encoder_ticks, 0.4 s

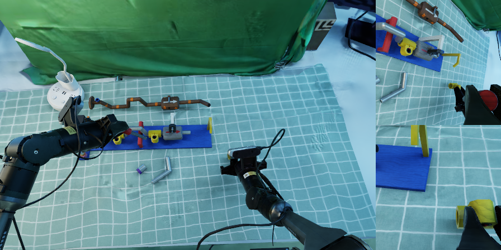R joints 25 84 -24 39 -21 -26, 328 -214 69, 76 9 -64, 11 -99 -1, 24. L joints -14 75 -77 -35 54 -27, 334 126 296, 49 -59 -65, 20 -65 74, 18. Camera 48 -27 902, 43 -3 -90, -3 -100 2
2334,3008,1779,2492,1809,1752,24,1889,2904,1174,1654,2668,1743,18

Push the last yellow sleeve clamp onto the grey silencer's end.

2337,3003,1777,2504,1810,1740,11,1889,2904,1174,1654,2668,1743,2
